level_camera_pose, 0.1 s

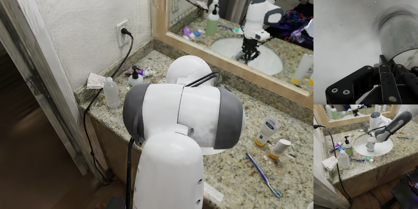R 189 860 624, 25 97 2, -36 7 93, 6. Camera 813, 0 76 65, 100 1 0
R547715406525597502464507593006

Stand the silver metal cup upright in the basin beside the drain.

R549715408528596503466507594003
